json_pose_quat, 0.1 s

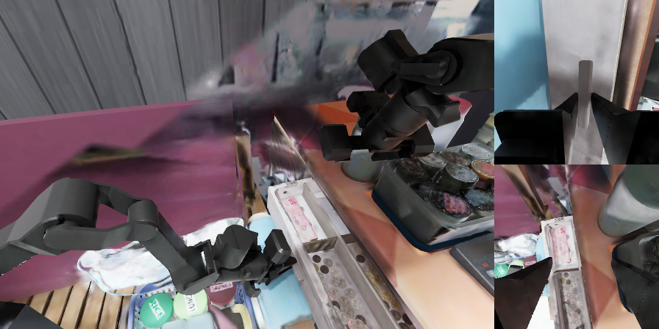R 342 -255 154, 45 7 -89, 16 -99 0, 74. L 238 -145 -95, 33 -87 -38, 13 -35 93, 13. Camera -57 -70 454, 76 7 -64, 9 -100 0
{"right": {"position": [0.342, -0.255, 0.154], "rotation": [0.020, -0.969, -0.079, -0.234], "gripper": 0.074}, "left": {"position": [0.238, -0.145, -0.095], "rotation": [0.549, 0.816, 0.151, 0.101], "gripper": 0.013}}

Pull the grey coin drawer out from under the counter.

{"right": {"position": [0.342, -0.244, 0.145], "rotation": [0.020, -0.972, -0.083, -0.219], "gripper": 0.067}, "left": {"position": [0.233, -0.131, -0.094], "rotation": [0.551, 0.815, 0.152, 0.099], "gripper": 0.000}}
